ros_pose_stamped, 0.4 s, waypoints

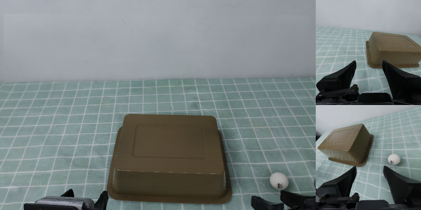R 178 -202 81, 68 36 -64, 23 -93 -27, 69. L 181 171 99, 88 -18 -43, -13 -98 14, 69. Camera 10 21 547, 68 1 -73, 0 -100 -2
right_pose: {position: {x: 0.1782, y: -0.2019, z: 0.0812}, orientation: {x: -0.903, y: -0.053, z: -0.389, w: 0.175}}
right_gripper: {position: 0.0694}
left_pose: {position: {x: 0.1814, y: 0.1712, z: 0.0987}, orientation: {x: 0.846, y: -0.015, z: 0.524, w: 0.095}}
left_gripper: {position: 0.0693}

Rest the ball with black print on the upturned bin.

right_pose: {position: {x: 0.1804, y: -0.2059, z: 0.0849}, orientation: {x: -0.896, y: -0.094, z: -0.403, w: 0.161}}
right_gripper: {position: 0.0701}
left_pose: {position: {x: 0.1813, y: 0.1744, z: 0.0959}, orientation: {x: 0.848, y: -0.022, z: 0.522, w: 0.089}}
left_gripper: {position: 0.0696}
